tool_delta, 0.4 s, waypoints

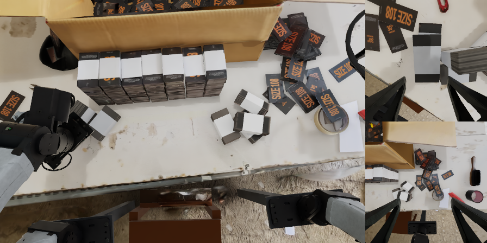R 346 385 198, -6 88 47, 100 2 9, 98. L -290 631 96, -19 97 17, 68 1 73, 80. Camera 707, 0 97 22, 100 0 0

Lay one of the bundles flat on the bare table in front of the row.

L497503524498501500500
